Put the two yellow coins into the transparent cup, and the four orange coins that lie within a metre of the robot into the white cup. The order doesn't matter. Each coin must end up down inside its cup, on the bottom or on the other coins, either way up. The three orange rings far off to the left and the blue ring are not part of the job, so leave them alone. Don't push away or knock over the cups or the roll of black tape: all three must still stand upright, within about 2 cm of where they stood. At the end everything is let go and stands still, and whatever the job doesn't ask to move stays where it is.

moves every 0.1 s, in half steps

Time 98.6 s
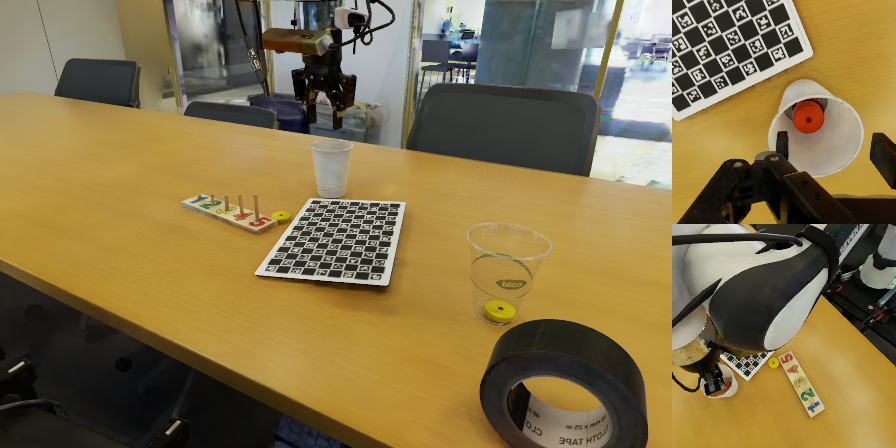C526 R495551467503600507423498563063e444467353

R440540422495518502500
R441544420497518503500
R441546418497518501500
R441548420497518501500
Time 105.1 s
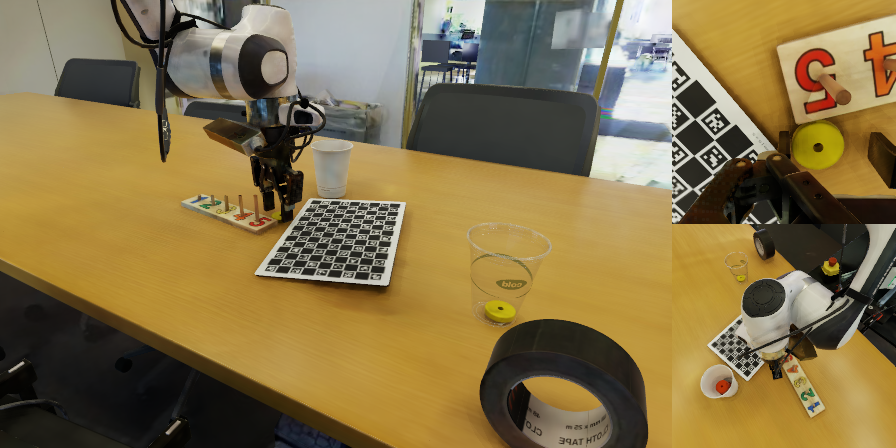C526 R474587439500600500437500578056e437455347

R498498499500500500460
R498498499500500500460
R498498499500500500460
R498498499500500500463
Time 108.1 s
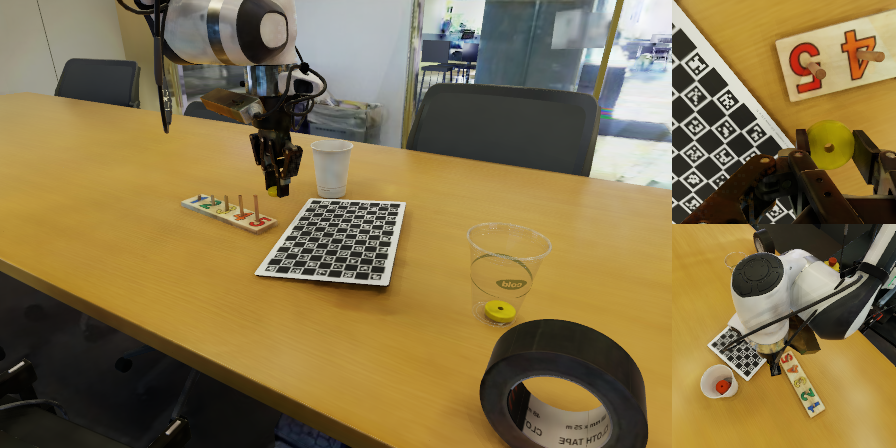C526 R474575440500600500437500578037e435450343

hold
hold
hold
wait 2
R520490479
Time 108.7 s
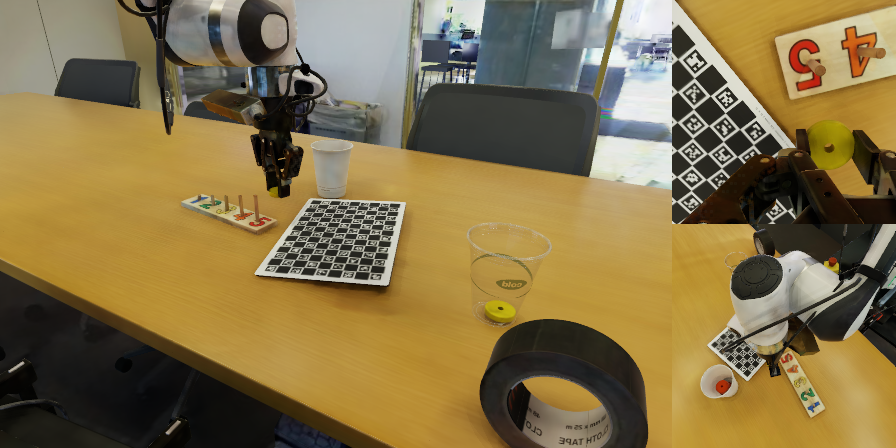C526 R474575440500600500437500578037e436450343

R542482459
R549480449
R556472435
R556468424
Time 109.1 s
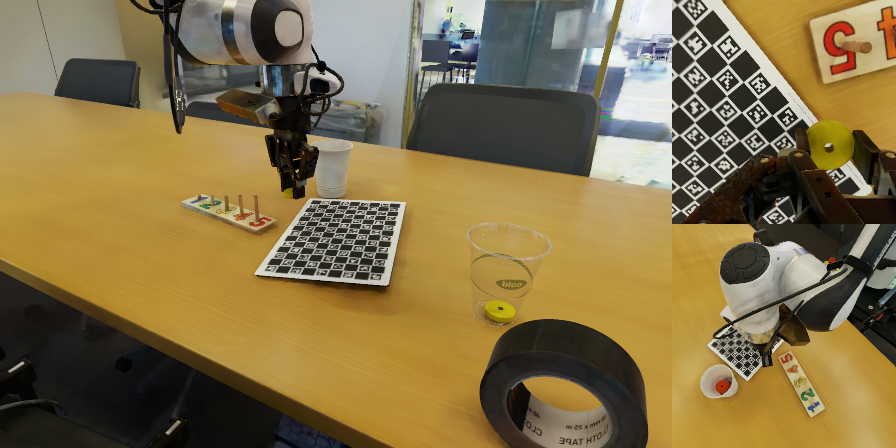C526 R483574436501600499439501579037e437449341

R555464420501494503490
R554462417501494503490
R553462415501494503490
R550464418501492503490
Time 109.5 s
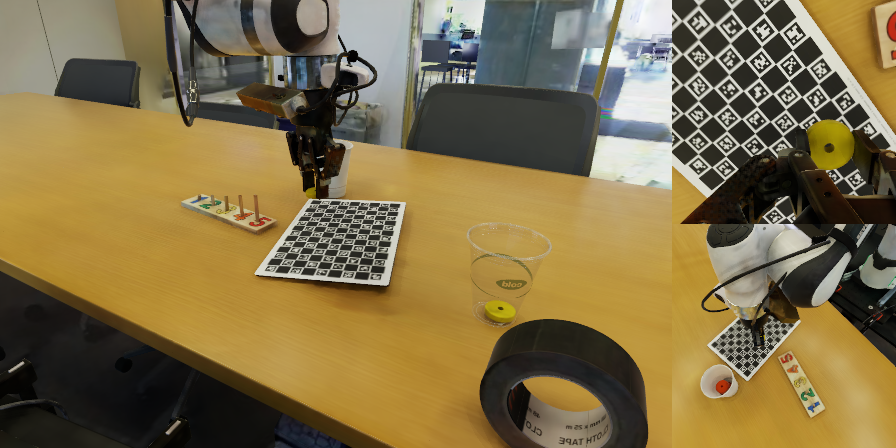C526 R494570426502600499439502580037e439446336

R550466416503492503490
R550466418502494505490
R549466420502494505490
R549466420502494505490
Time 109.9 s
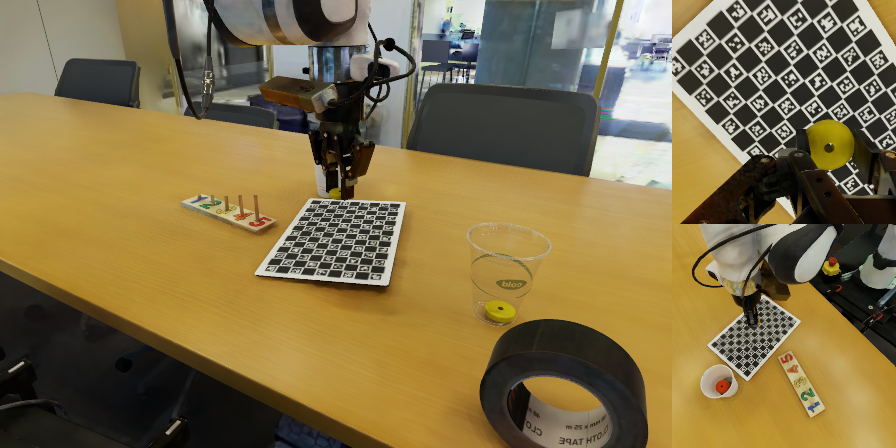C526 R503567417502600498439502579037e441444332

R548466421503494503490
R545468425505494504490
R545468425505494504490
R546468423504494506490
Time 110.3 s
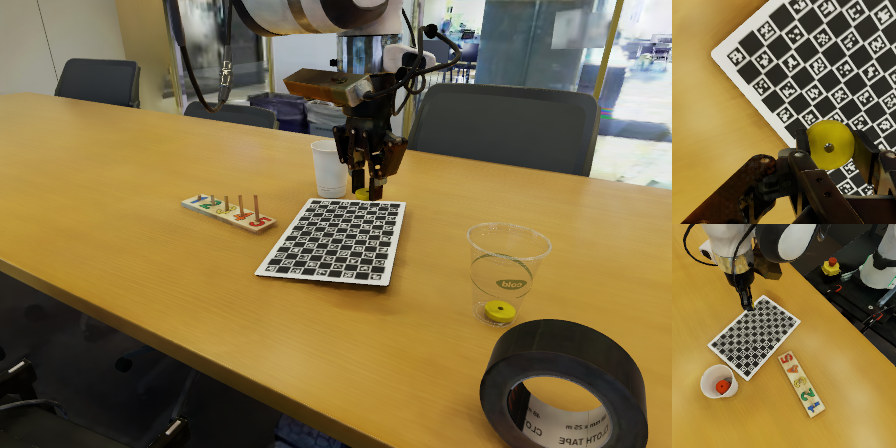C526 R514562406502600498439503579037e443441327

R545468425504494506490
R546468427504494506490
R546468429507494505490
R544468433507494505490
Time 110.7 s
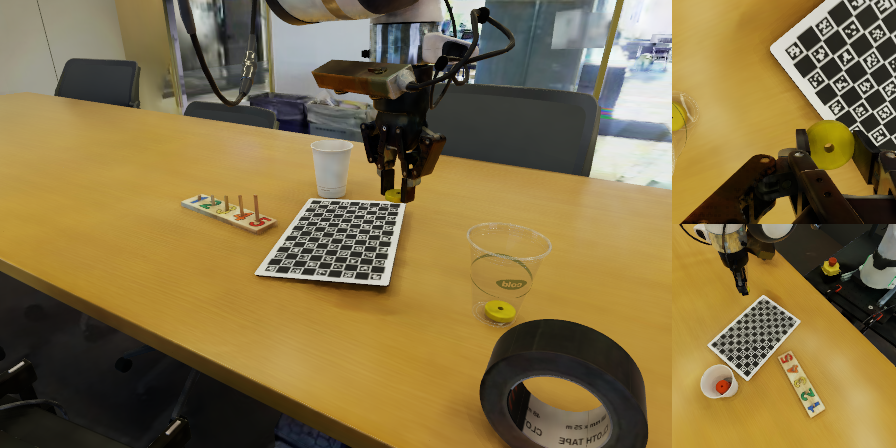C526 R524559395502600497439504579037e444440323

R546468433507494505490
R546470433507494505490
R548470436507496505490
R551470439507496505490
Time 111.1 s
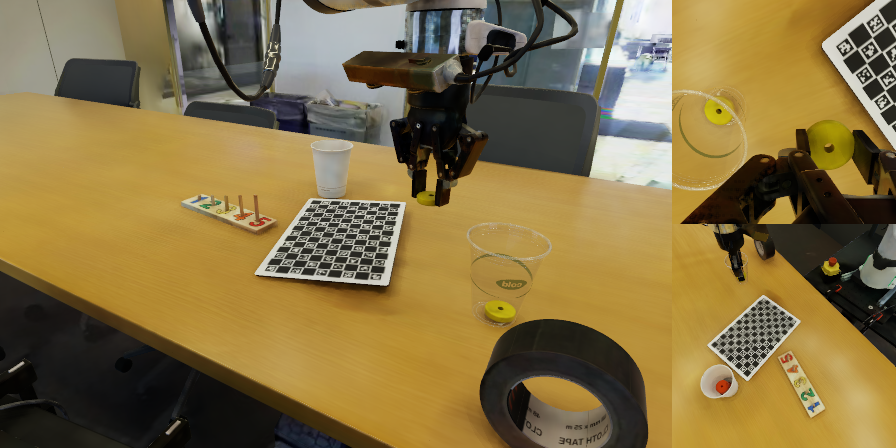C526 R533556386502600497439504579037e446439320

R553470440507496505490
R551472444507494505490
R552478446507494505490
R549482451507494505490
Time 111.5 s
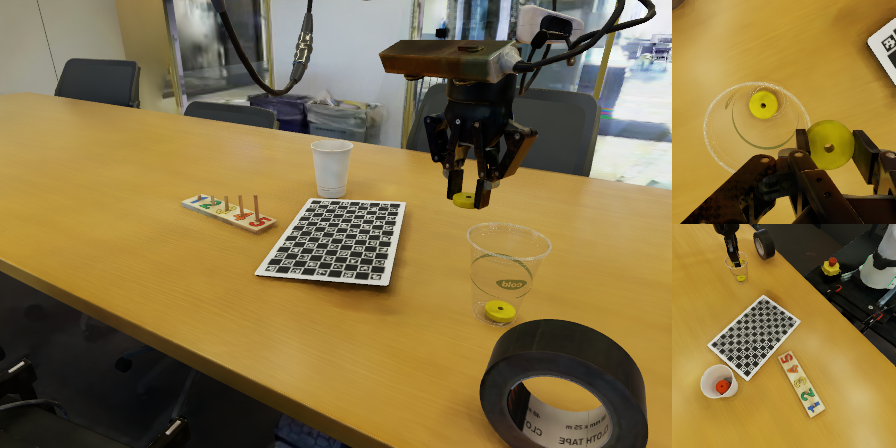C526 R543552375502600497439504579037e448439317

R544488458507494505490
R536496468507494505490
R531504477507494505490
R527508484507494505490
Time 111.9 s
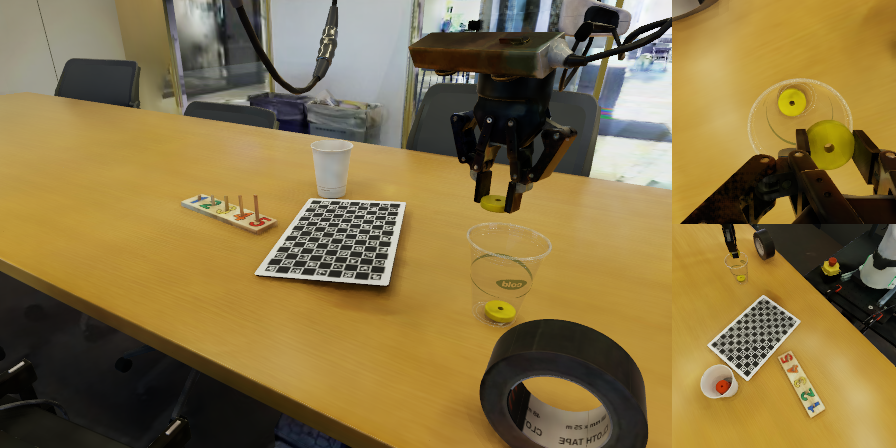C526 R549550368502600497439503579037e450439316

R523510489507494505490
R516508495507496505490
R511510498507496505490
R508514501506496502490
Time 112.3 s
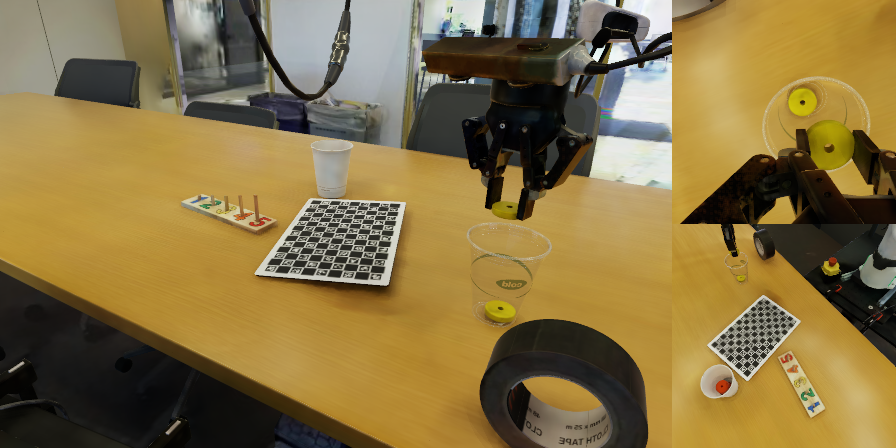C526 R551551366501600497439503579037e451440316

R508516501506494502490
R511518499506494502490
R513516500508494503490
R512512502508496501490
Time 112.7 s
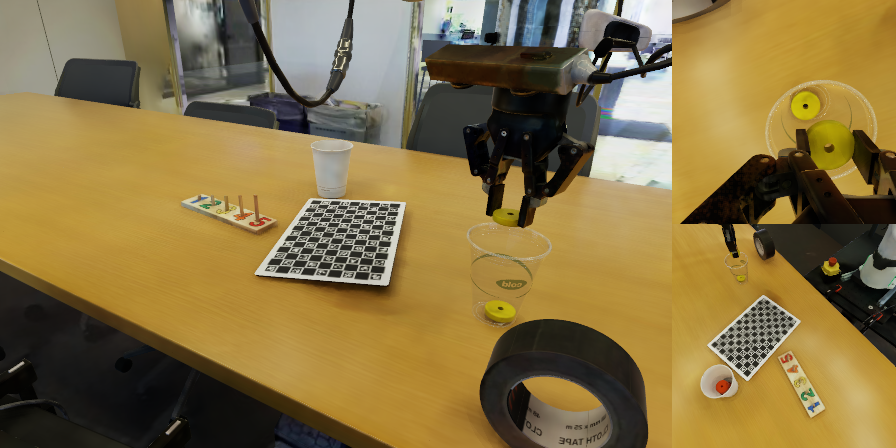C526 R551553365500600496439503579037e452441317

R511508504508496501490
R509506505508496501490
R508504507508494501490
R507504509508494501490
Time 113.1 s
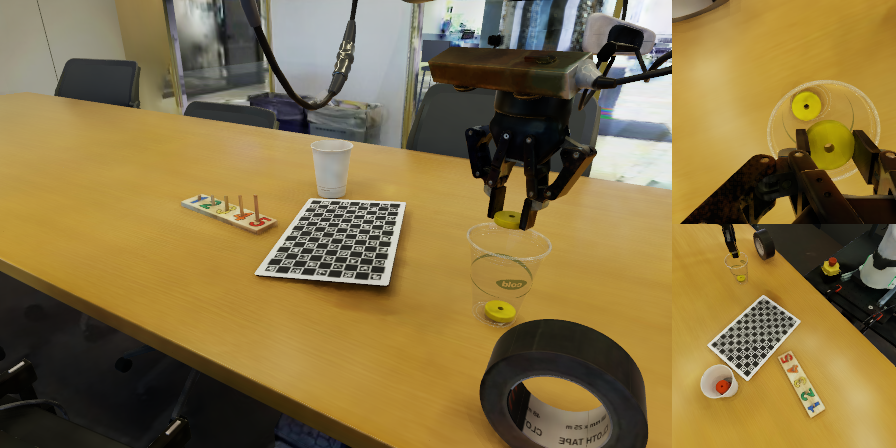C526 R552554365500600497438502578037e453441317

R508504507506496500490
R505504504
R502502505
R498500506
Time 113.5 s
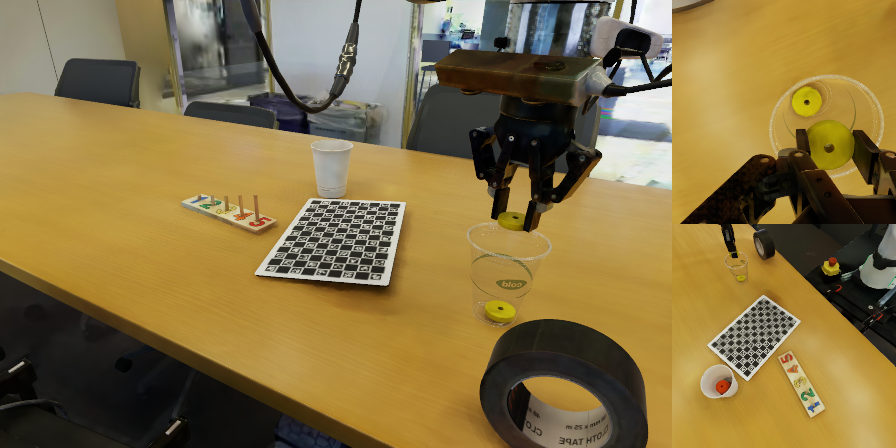C526 R553554365500600499437500578037e453442317

R498500506
hold
hold
hold
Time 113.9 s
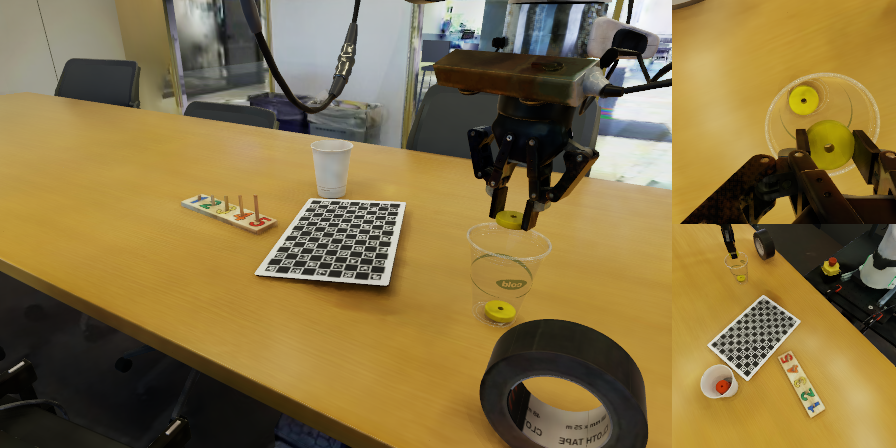C526 R553554366500600500437500577037e454442317

hold
R499522497
R499540497
R498550499
R496554499
R494548498
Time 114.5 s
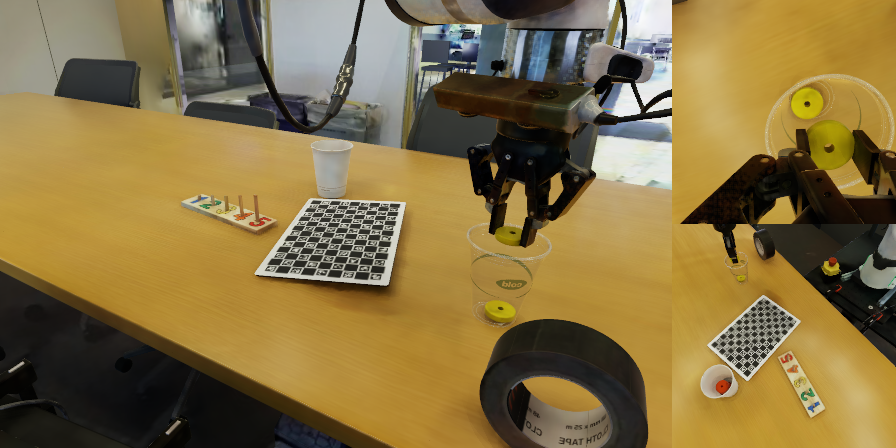C526 R553561366500600500437500578037e456444318

R492540497
R493530495
R493522495
R493520495
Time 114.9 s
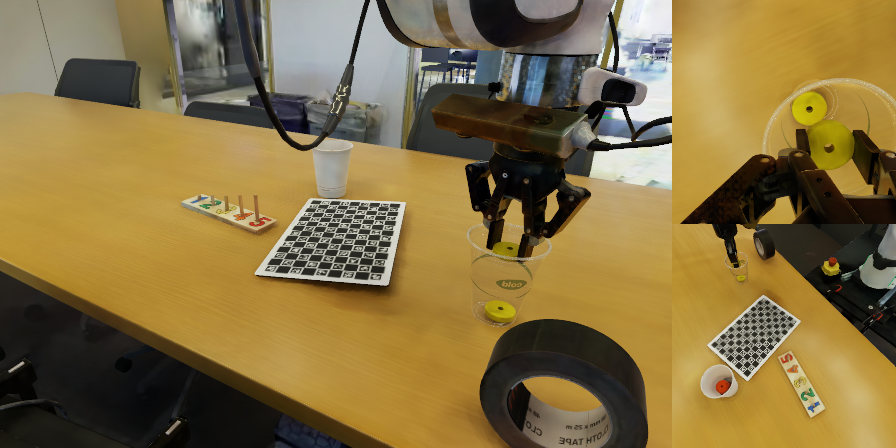C526 R554565366500600499437500578037e457445320

R492520497
R492522497
R491520497
R491514495
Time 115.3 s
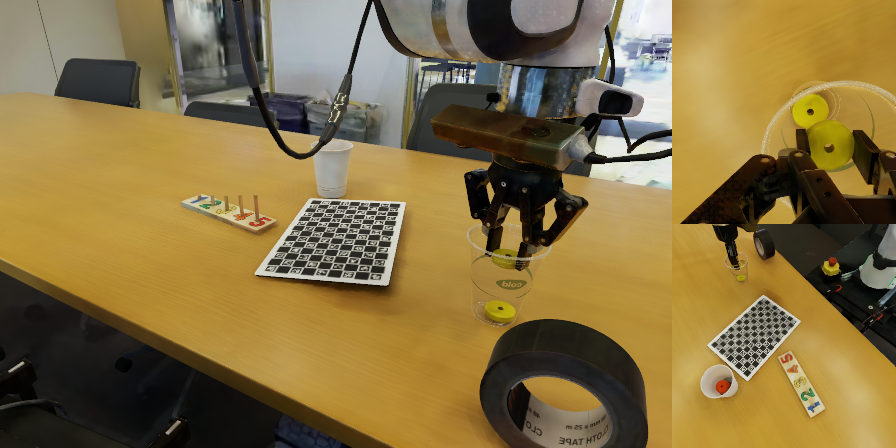C526 R554568366500600499437500578037e458446320

R491508495
R493504495
R492502497
R492502497
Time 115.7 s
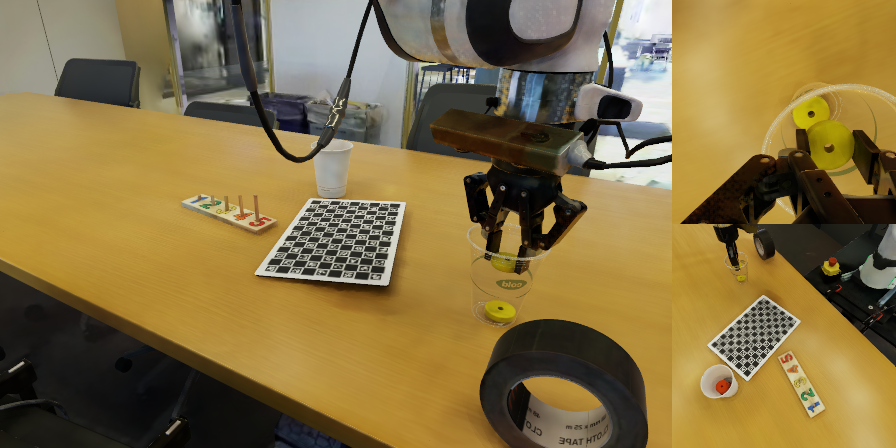C526 R553569366500600499437500578037e458446321

R492500497
R494498498
R496496499
R496494499
R496494499
R496494499
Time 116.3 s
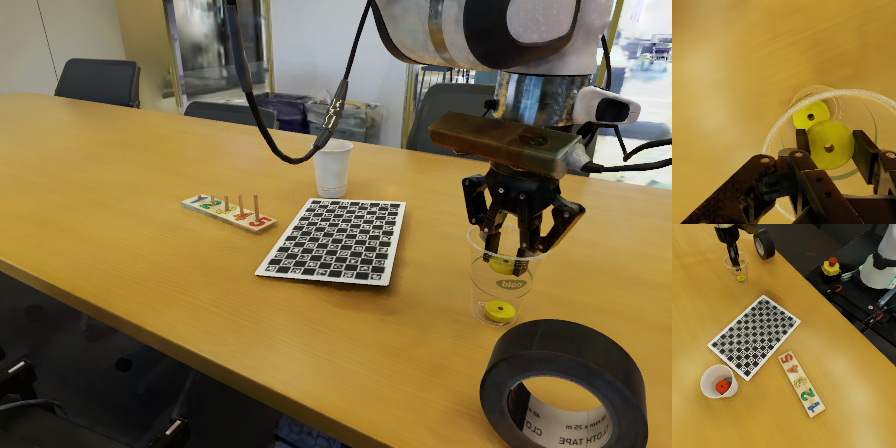C526 R553569366500600500437500578037e458446321

R498496499
R498498499
hold
hold
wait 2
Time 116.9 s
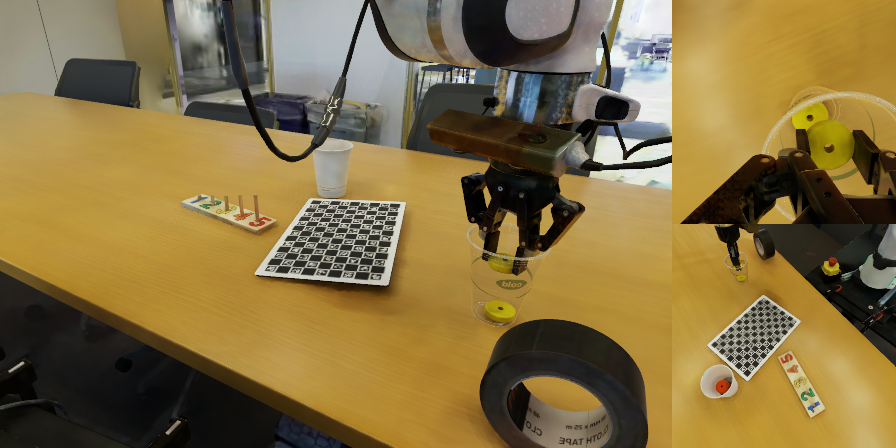C526 R552569365500600500437500578037e458446320

R499496502500500500514
R499494502500500500507
R499470502500500500507
R500446500
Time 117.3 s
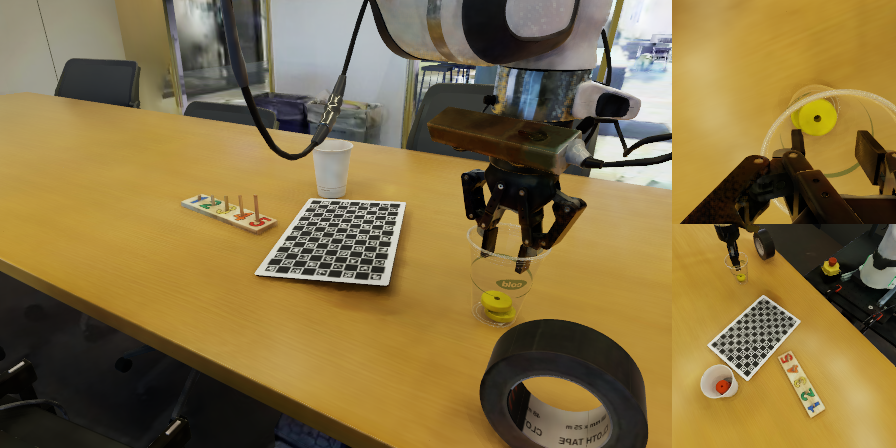C526 R553567366500600500437500578043e457445319

R500412500
R497388497
R499408496
R501442490
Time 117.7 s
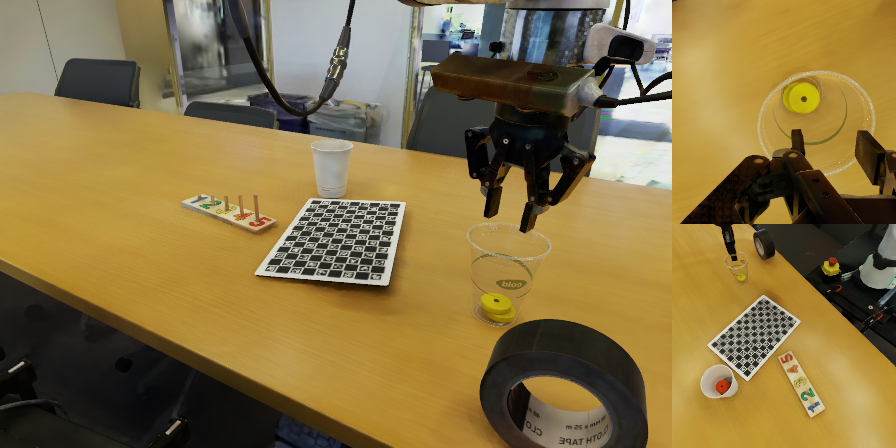C526 R552554367500600503437497577043e453441316

R503478486494500500500
R505500485491502501500
R505506485491502501500
R505506485491502501500
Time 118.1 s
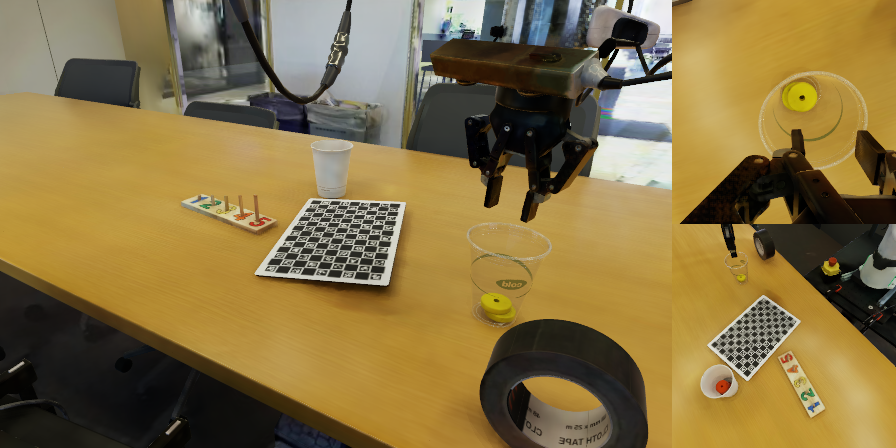C526 R552552366500600503436498577043e452440315

R508506490492502499500
R508504496494502500500
R508502503
R506500506
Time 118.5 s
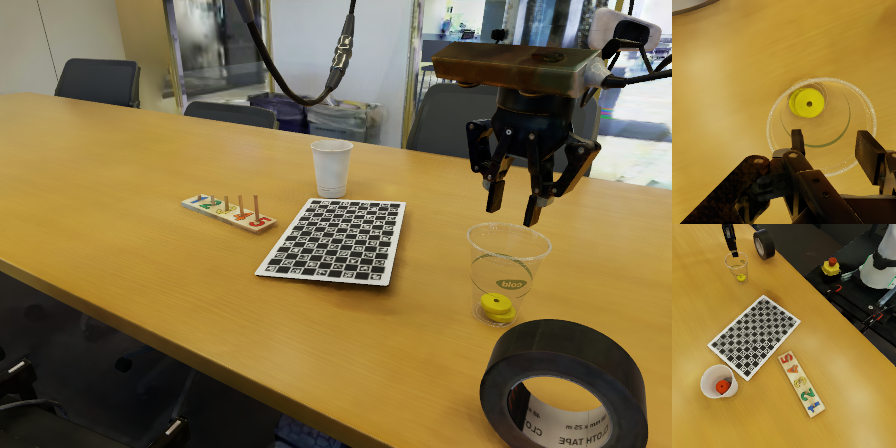C526 R552553365500600500436500577043e452441316

R507500505
R504500501
hold
hold
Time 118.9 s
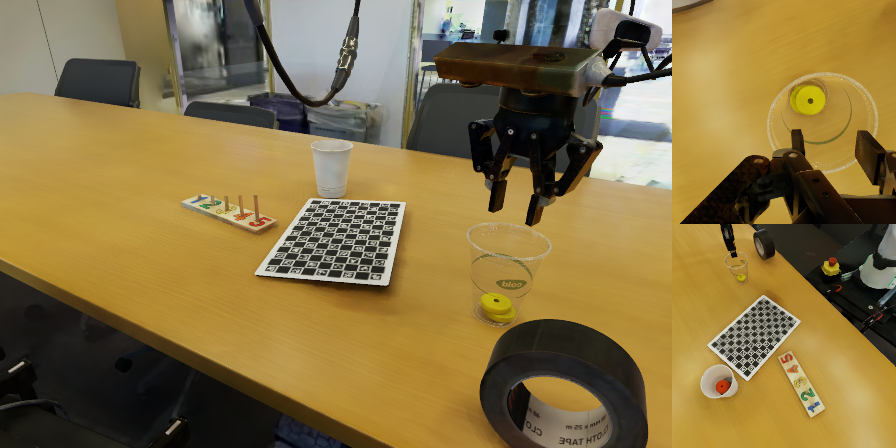C526 R553553366500600499437500578043e453441316

hold
hold
R498454499500500500540
R498408499500500500540
R497368501503500499540
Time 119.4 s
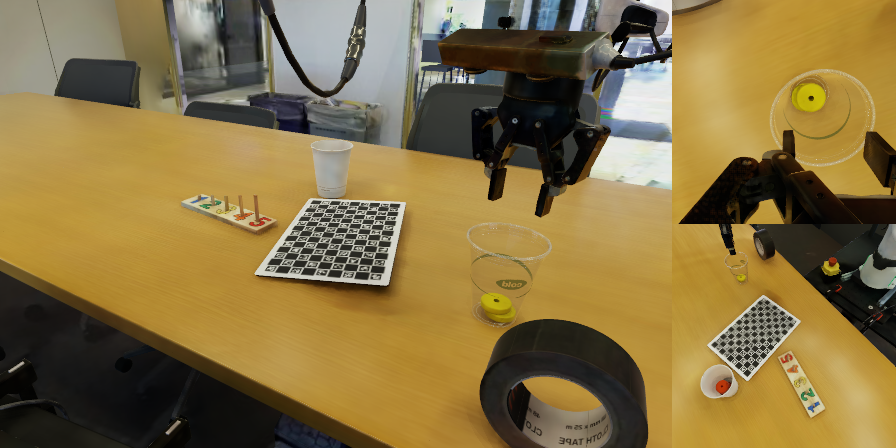C526 R553547366499600499437501578059e452441316

R494342500503500499533
R490380499503500499524
R490428499503500499515
R490474499502500501506
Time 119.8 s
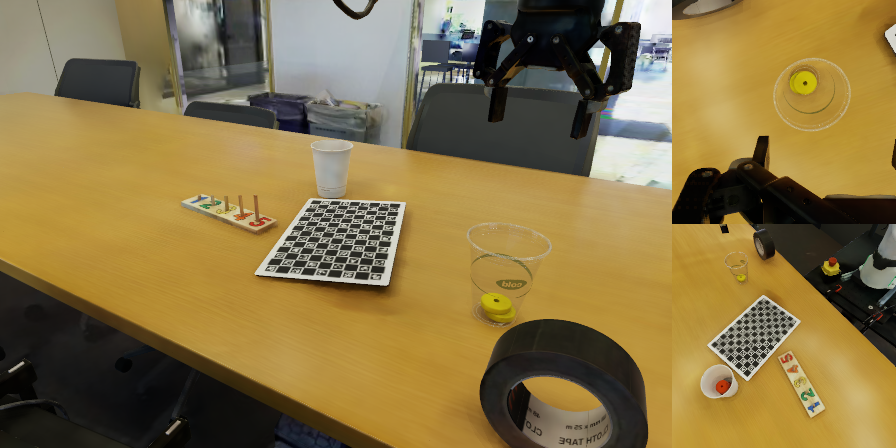C526 R553529366500600500437500578088e448437312

R492500497
R494506498
R496506501
R496506501
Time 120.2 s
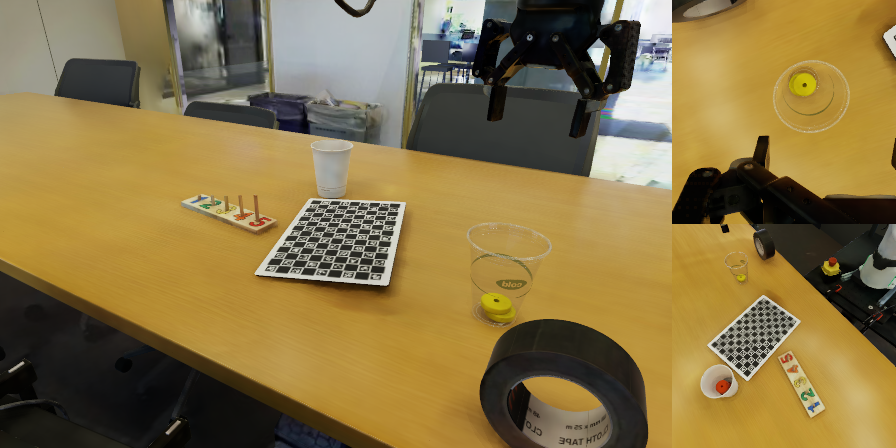C526 R553530365500600500437500578088e448437312

R496504501
hold
hold
hold
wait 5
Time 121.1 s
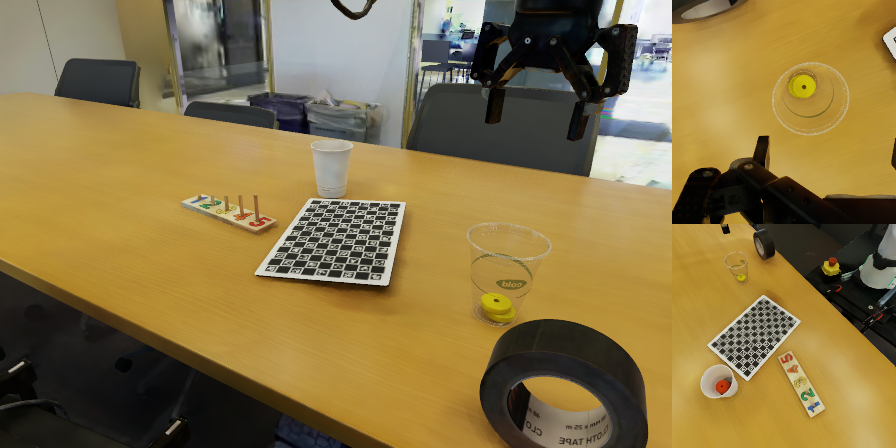C526 R553530365499600500437500578088e448437312

hold
hold
hold
hold
hold
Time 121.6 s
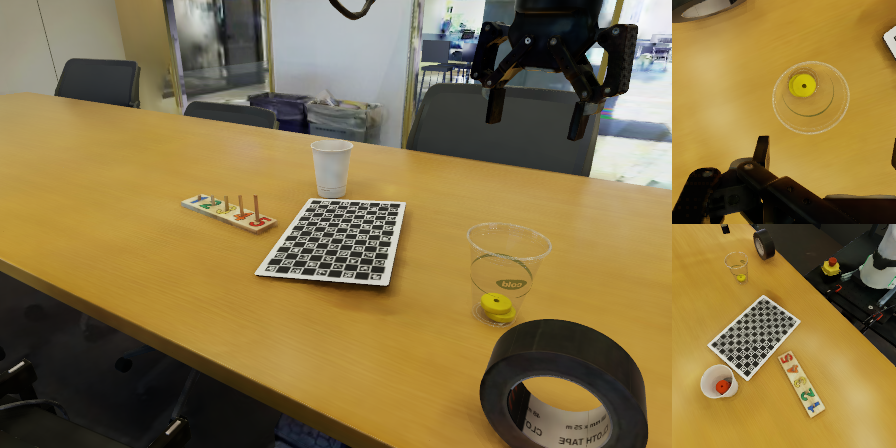C526 R553530365500600500437500578088e448437312

hold
hold
hold
hold
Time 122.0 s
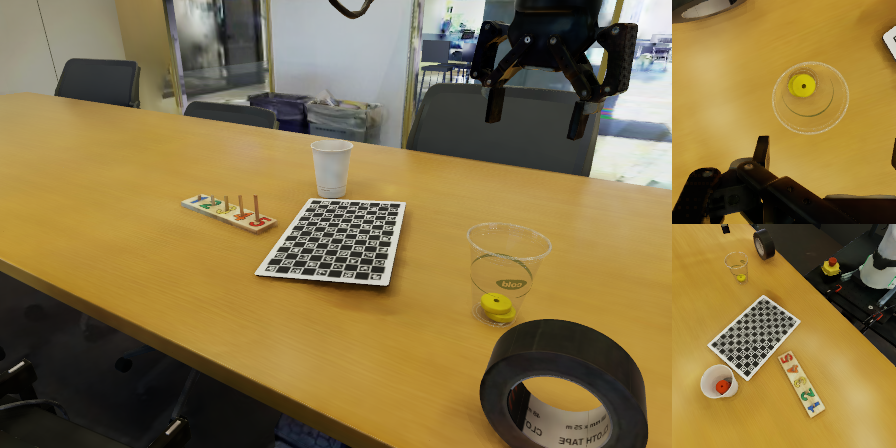C526 R553530365500600500437500578088e448437312

done
